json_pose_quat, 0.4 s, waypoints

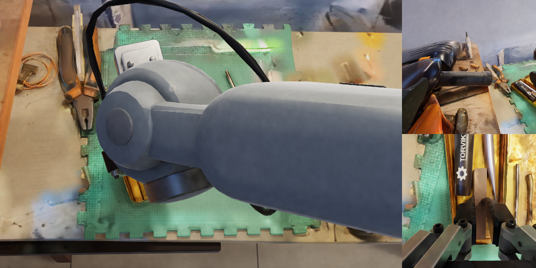R 526 29 17, 19 6 -98, 30 -95 0, 14. L 419 224 221, 96 -11 -27, -12 -99 -2, 100. Camera 297 1 705, 36 -6 -93, -2 -100 6
{"right": {"position": [0.526, 0.029, 0.017], "rotation": [0.016, -0.983, -0.153, -0.101], "gripper": 0.014}, "left": {"position": [0.419, 0.224, 0.221], "rotation": [0.028, 0.794, -0.054, 0.605], "gripper": 0.100}}

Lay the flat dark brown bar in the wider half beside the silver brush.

{"right": {"position": [0.527, 0.029, 0.017], "gripper": 0.026}}
